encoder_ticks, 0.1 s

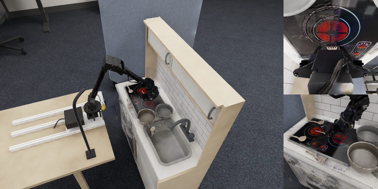R joints -11 26 20 42 61 50, 319 34 22, -2 58 -82, -100 -5 -1, 39. Camera 11 -735 864, 24 67 -71, 94 -34 0
1926,2339,2275,2523,2742,2612,39

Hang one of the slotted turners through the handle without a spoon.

1929,2350,2279,2522,2735,2610,40
